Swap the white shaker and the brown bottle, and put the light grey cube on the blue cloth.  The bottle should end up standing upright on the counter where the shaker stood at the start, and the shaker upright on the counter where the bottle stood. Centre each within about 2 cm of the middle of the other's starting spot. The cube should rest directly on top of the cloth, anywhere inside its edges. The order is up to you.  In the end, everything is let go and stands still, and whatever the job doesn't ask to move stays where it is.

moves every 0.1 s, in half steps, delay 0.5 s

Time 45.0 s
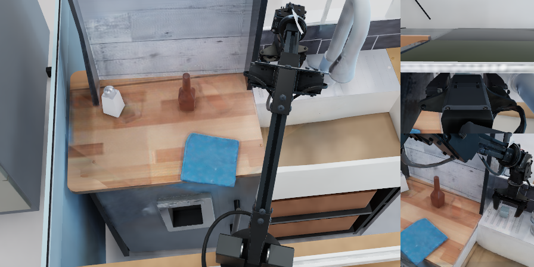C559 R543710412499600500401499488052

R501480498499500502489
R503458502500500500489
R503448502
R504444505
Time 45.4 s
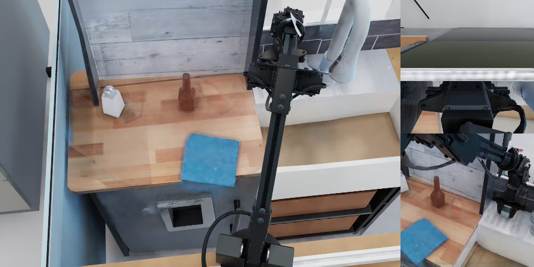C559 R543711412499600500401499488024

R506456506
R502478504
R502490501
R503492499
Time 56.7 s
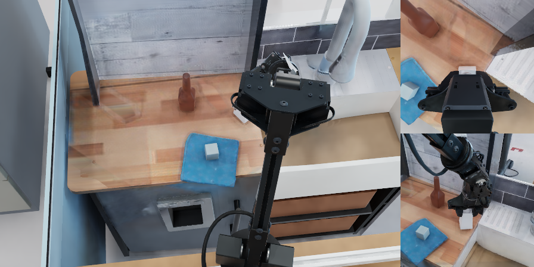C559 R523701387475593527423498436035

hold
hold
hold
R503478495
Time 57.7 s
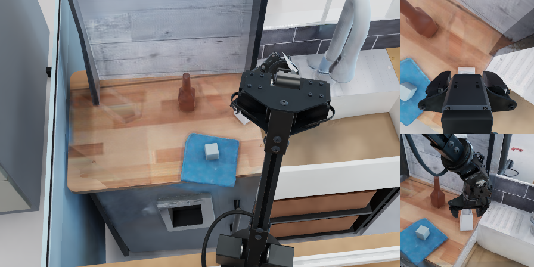C559 R524700386476593526423498436053

R391482538507456512490
R420488538504470508494
R441500524499482504500
R468498512499490502500
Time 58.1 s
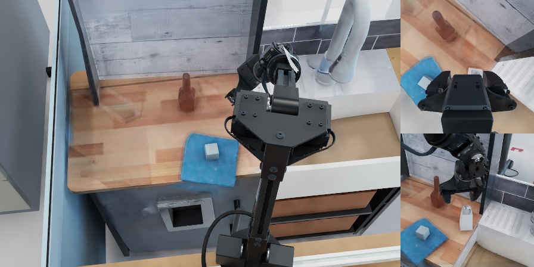C559 R517687383469591526433498426053

R484498502
R492498497
R493498496
R494498498
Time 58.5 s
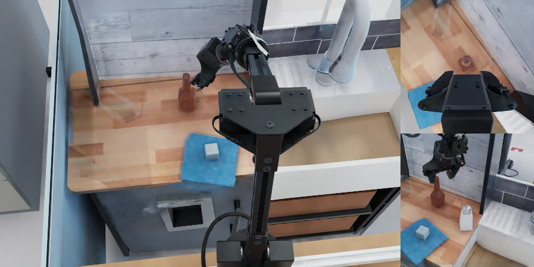C559 R499683390458588522455501411044

R494498498
R494498498
R497500498
hold
hold
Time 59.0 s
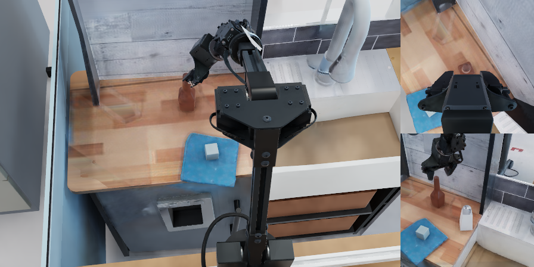C559 R497683391457588521457500410044

hold
R494520501
R486542503
R482556502
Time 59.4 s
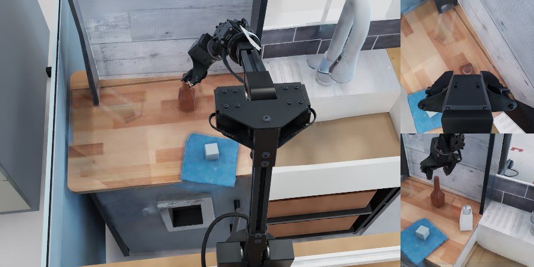C559 R496683390457588520458500409044

R481562500
R489548498497502501494
R495532497497502501494
R501516498500500500465
R501508498501500498468
R501504498499502497482
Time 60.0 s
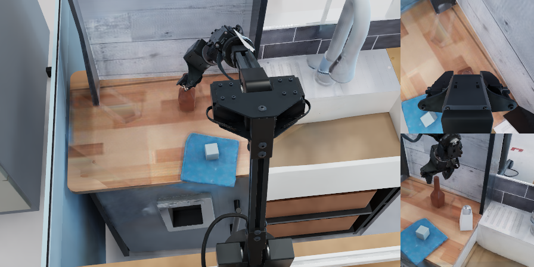C559 R493691392456587521457501410044

R499502497498500499491
R506480499500500500491
R509458501500500500491
R497448498
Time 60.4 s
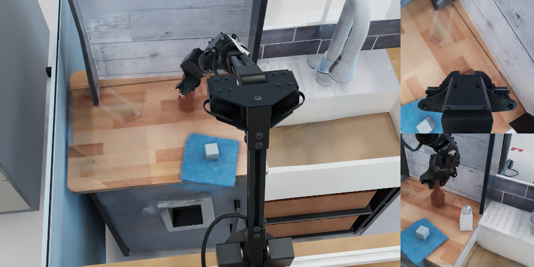C559 R492694392455587521457499410016

R483442501
R488460504
R492482502
R500494500
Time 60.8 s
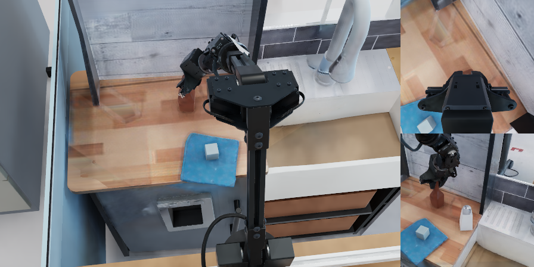C559 R492694390455588517458496409016

R502494501
R502494501
R502496501
hold
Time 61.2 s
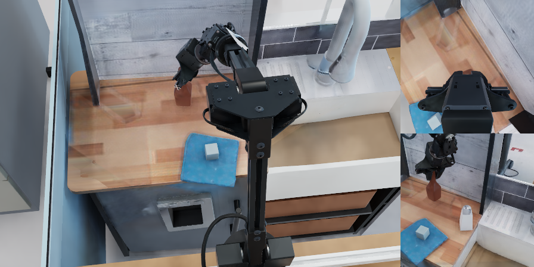C559 R491687391456588518457497410016

hold
hold
R474502500
R445506497501502498490
R401506495
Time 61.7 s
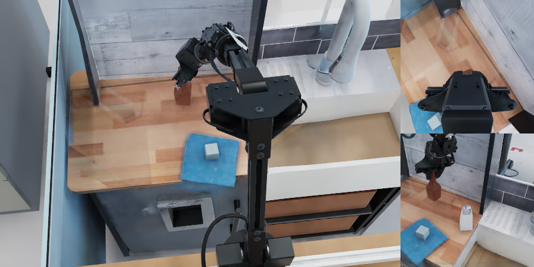C559 R491686391456588518457497410016

R368508493
R362516491502494501490
R368528490500492500490
R407540492
R436544496
R471538500
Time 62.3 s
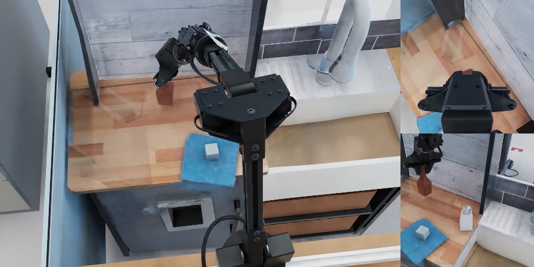C559 R478685391457588521454498411016

R491532503
R494520501
R497512501
R497508501501500498529
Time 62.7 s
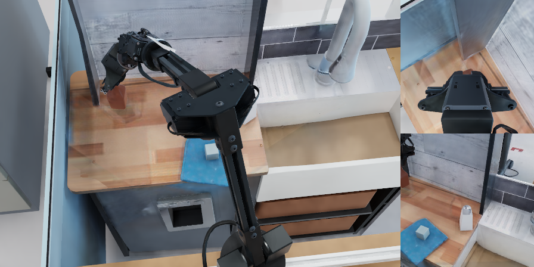C559 R455690389456588519457498410016

R499506502501500498529
R496506502502500501520
R497506501
R501506498
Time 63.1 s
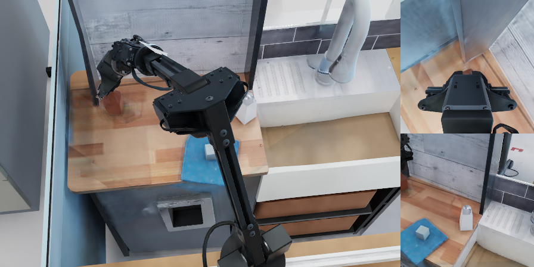C559 R455693389457588519457499410016

R501502498
hold
R506476494
R512454489
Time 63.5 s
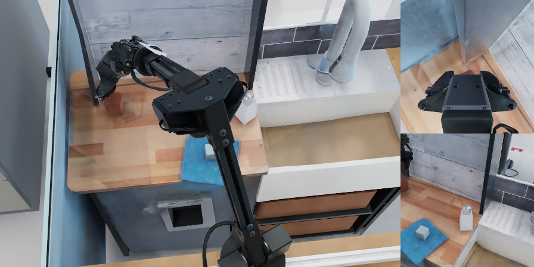C559 R454694390457588520456499410043

R515428474
R518404466
R516418468
R513442473
R509470482
R504488491
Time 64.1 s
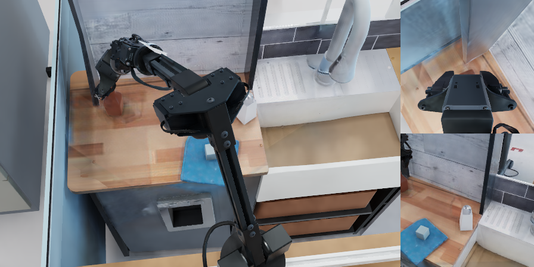C559 R455690388457588520457499410043

R502496494
R503498495
R503498495
R503498495
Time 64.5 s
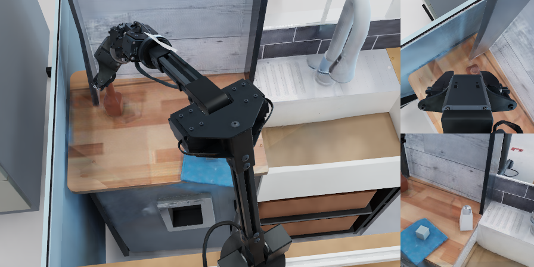C559 R457676383456587521456500410043

R502498497
hold
hold
hold
hold
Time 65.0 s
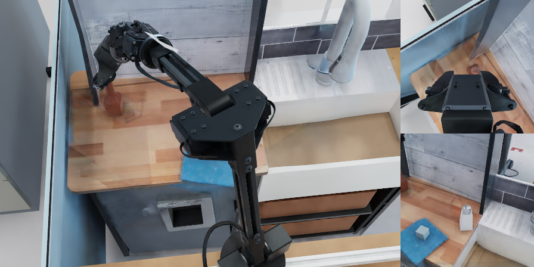C559 R457675383456587521457500410043

hold
hold
hold
hold
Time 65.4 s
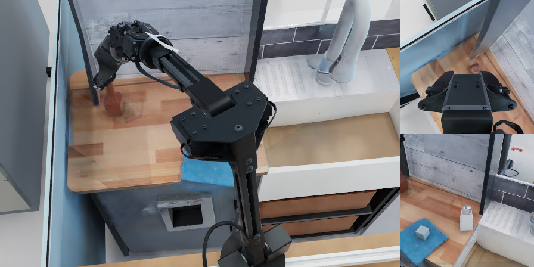C559 R457675383456588520457499410043

hold
hold
hold
hold
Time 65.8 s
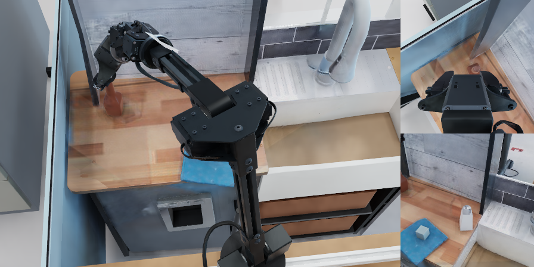C559 R457675383456588520457499410043

hold
hold
hold
hold
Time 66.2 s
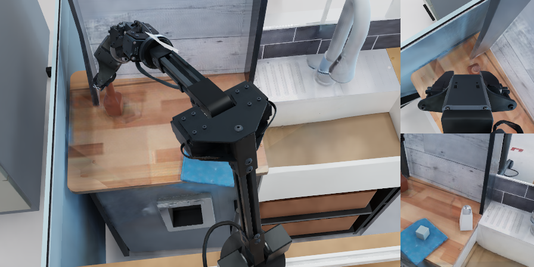C559 R457675383456588520457499410043

done
